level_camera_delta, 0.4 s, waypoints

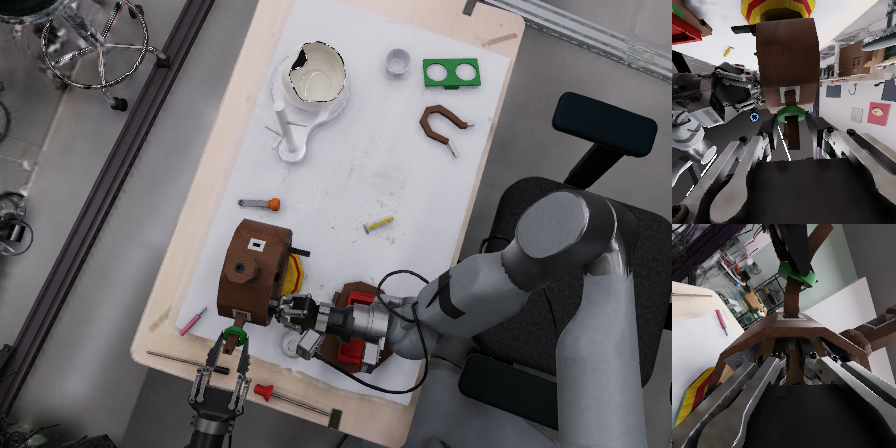R -150 888 -19, -98 -3 22, 13 -87 47, 12. L -165 845 -81, 22 7 97, -98 -1 22, 37. Camera 1037, 1 99 13, 100 -1 0

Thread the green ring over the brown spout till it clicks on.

R500500500500500500488 L501511507514500496463
